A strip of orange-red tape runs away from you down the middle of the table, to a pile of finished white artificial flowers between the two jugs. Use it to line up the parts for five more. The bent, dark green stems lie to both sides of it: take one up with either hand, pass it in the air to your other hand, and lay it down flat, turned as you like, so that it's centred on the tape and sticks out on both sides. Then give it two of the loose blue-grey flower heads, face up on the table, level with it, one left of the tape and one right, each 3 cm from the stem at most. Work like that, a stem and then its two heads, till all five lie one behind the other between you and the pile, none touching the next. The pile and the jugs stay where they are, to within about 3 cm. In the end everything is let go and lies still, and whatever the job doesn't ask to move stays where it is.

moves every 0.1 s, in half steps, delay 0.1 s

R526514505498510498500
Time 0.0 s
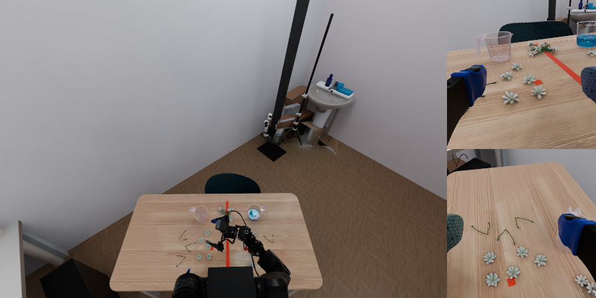C546 R474750343408534520520498598096e557746293 L462785304522490597597509479096e460741238

R551526512496520496500
R569536515494524494500
R575540514492526492500e555480473
R575540514492526492500e555476475
R576540510492522490500
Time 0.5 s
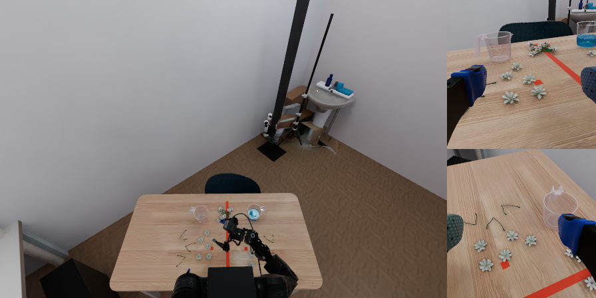C546 R488757347414538535538502592096e564745288 L462785304522490597597509479096e460741238

R576538510492524492500
R573536514494526494500
R574536512494524492500
R576538512492524492500
R577538514492526492500
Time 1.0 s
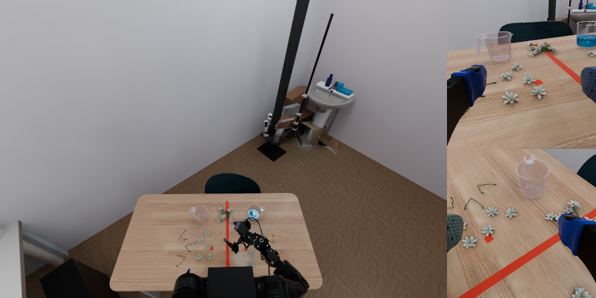C546 R504765350424544548555505583096e572741281 L462785304522490597597509479096e460741238

R575538514492526492484
R576536512492526494484
R576534512492524494491
R576536512492524492485
R575534514494526492486
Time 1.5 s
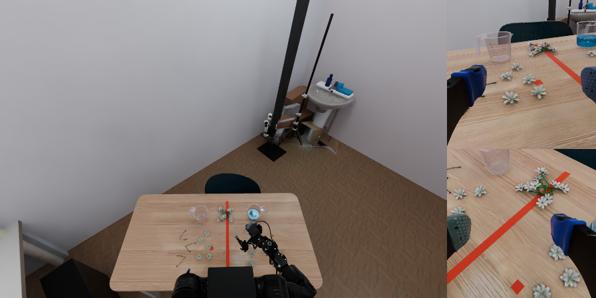C546 R522774353437550560572507569075e576738276 L462785304522490597597509479096e460741238

R573534514494526494492
R574534512492524494485
R576534512492524494485
R575532514494526494491
R573532514494526492485
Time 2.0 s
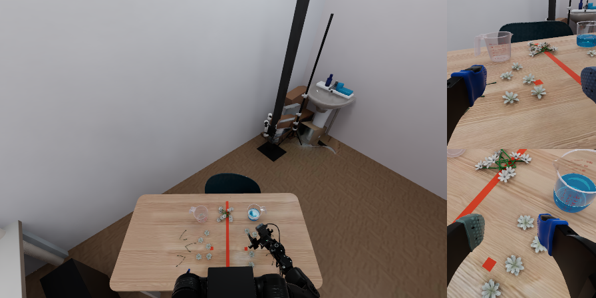C546 R539783356453556568585507552053e577737274 L462785304522490597597509479096e460741238

R573532514494526494486
R571530513494524494492
R571532515494526494485
R569532515494526496486
R565530517496526496492
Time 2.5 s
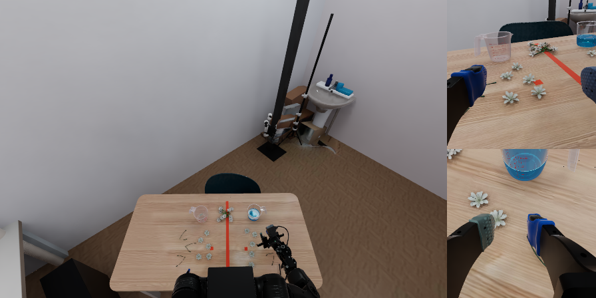C546 R557792358472564572594504533027e577738274 L462785304522490597597509479096e460741238

R559528519496522496494
R549524516498520496494
R541518516498516498500
R531514514498512498500
R519506513500510498500
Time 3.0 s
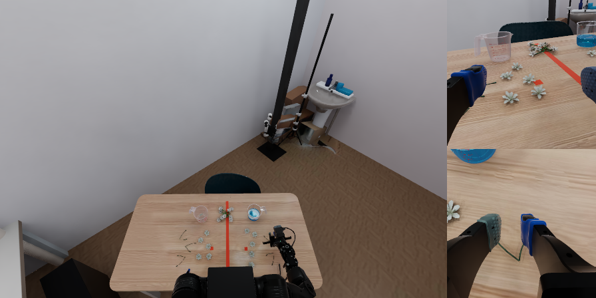C546 R569799360485567572598502518021e574740277 L462785304522490597597509479096e460741238

R512504511502508500500
R512508509500506500500
R514510507500506498500
R510506508500506498500
R506506508
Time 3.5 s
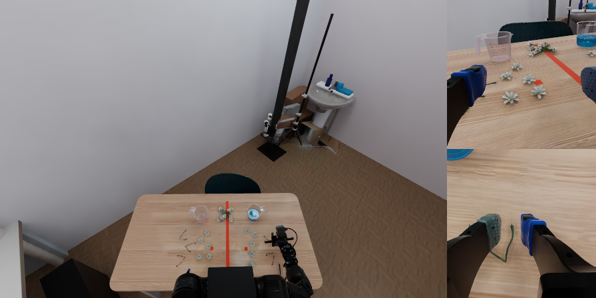C546 R572802361490568573599502513021e573741279 L462785304522490597597509479096e460741238

R508508508500506500500
R510508508500506498500
R504502508
R500498506
R500496506
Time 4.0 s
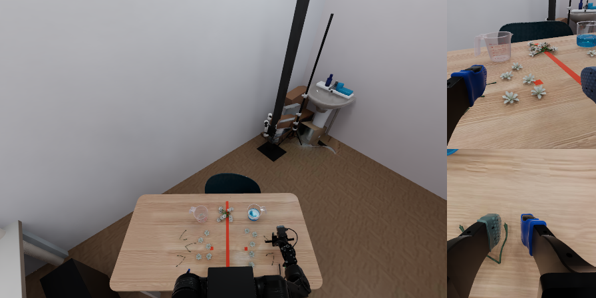C546 R574804361492568572600501510021e572742280 L462785304522490597597509479096e460741238

R500496504
R500496504
R500496504
R500498504
hold
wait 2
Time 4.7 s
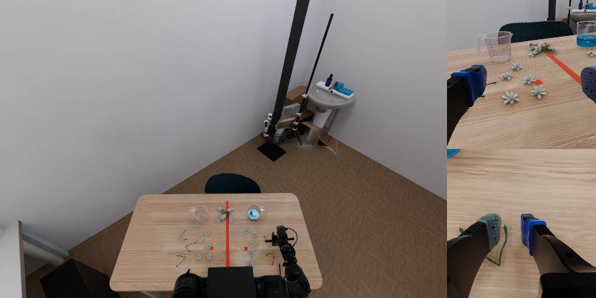C546 R574804362493568573600501509021e571742281 L462785304522490597597509479096e460741238

hold
R494514500
R492526500
R490528500
R490524502
R492518502
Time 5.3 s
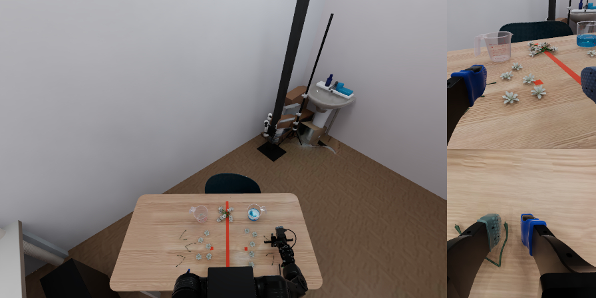C546 R573808362493568573600500509021e569743283 L462785304522490597597509479096e460741238

R494518502
R494516502
R496510502
R496510500
R498512500
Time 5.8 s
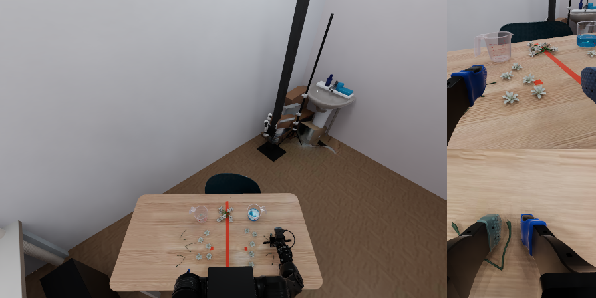C546 R572811362493568573600500509021e566744285 L462785304522490597597509479096e460741238

R498512500
R496506500500498502479
R496506498498498502479
R500504496498500500491
R500504496
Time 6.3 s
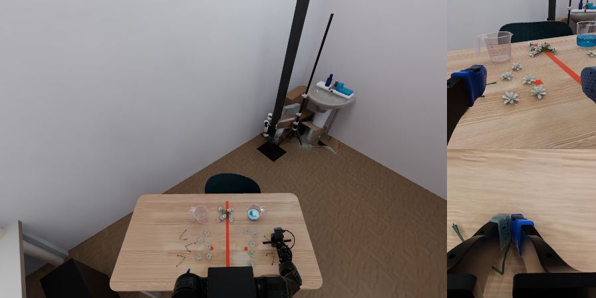C546 R572812363492566574600501510003e565745287 L462785304522490597597509479096e460741238

R500504496
R500504498
hold
R500502496
hold
R500502496
R502502498
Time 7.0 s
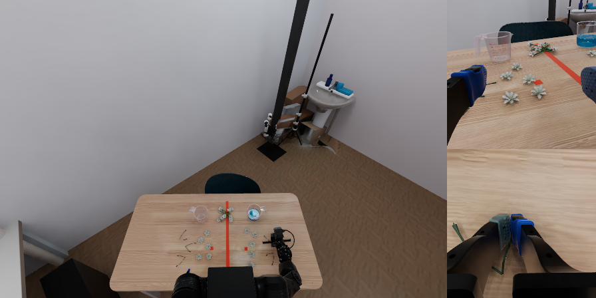C546 R572812363492567574600501510003e566744286 L462785304522490597597509479096e460741238

hold
R488478495500492500498 L517502513494512506500
R474456493500486500498 L533504526485524511500
R457448488504474500498 L541500530485530513500
R451452486504468500498 L535500526485528513500
R461468488502476500498 L525500517490520510500
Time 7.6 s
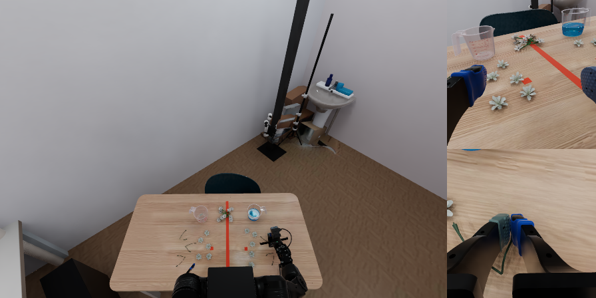C546 R562805360480567571597502525003e570743281 L469786310538502593592513462096e458740237

R454472490504474500498 L527500517492520510482
R441474487504468500498 L533502520487526511482e472498507
R448478492502474500498 L527498519490520510490e474498507
R448478492502474500498 L525496521492522510484
R438478489504470500498 L531498527489524512485
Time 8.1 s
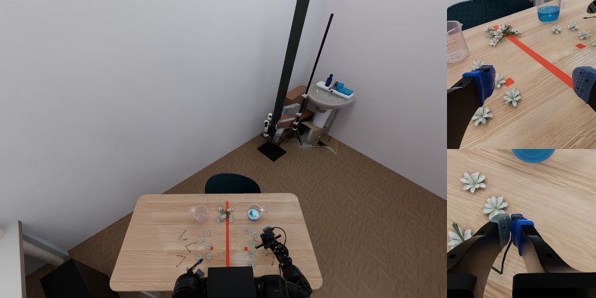C546 R549800357464567565589503546003e573741279 L476787314553516584583514445073e453740238

R446480491504474500498 L525496527494520510491
R446482493504474500498 L525494527494520510485
R436480493504470500498 L531500527487524511485
R444480495504474502498 L525494527494520510491
R442480497506474504498 L525494529496520510484
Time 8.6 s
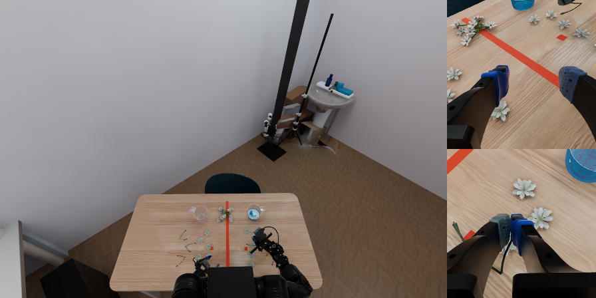C546 R535798352450567555575502566003e573741280 L483787320565528571570514430050e450742243

R432482495504470502498 L531500529489526512485e466512542
R436482497504474504498 L527494529494520510491e462508542
R434480501506474504498 L523494529494522510484
R428484497506468502498 L529500527489526512485
R436484497504474504498 L525496531496518510492
